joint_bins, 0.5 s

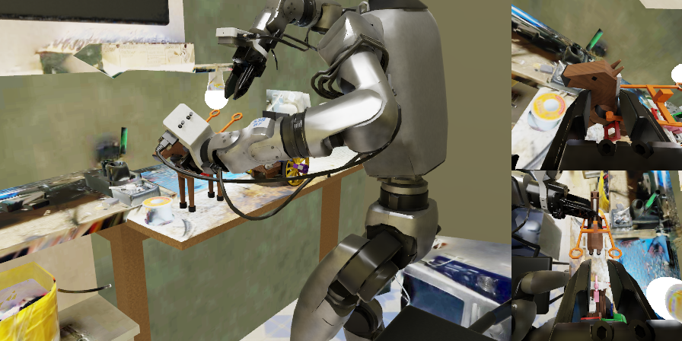R joints -114 -17 71 11 93 51 7, 225 163 209, 0 64 -77, 100 -1 0, 19. L joints 35 42 30 -15 -79 10 -21, 218 303 118, 97 -13 -19, -1 -83 55, 33. Camera -363 749 302, 64 -71 -29, -74 -67 0

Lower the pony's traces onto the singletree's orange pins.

128 128 128 128 128 128 128 63 127 128 127 129 129 127 128 0
